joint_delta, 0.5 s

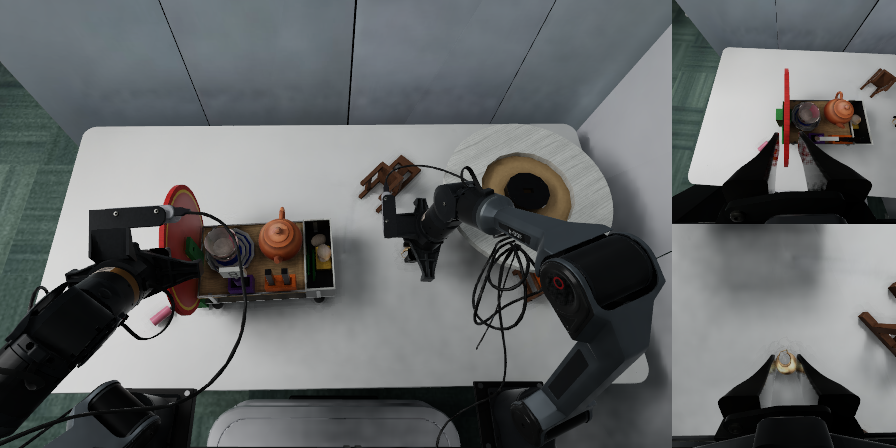R joints 22 112 -60 11 41 -76, 301 -152 36, -1 17 -98, 100 -1 -1, 27. L joints -34 48 -44 27 62 -47, 211 262 264, 59 5 -80, 8 -100 0, 26. Camera 2 12 837, 41 -2 -91, -1 -100 1

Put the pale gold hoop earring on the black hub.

R509257456448714735496 L680633337362431397509
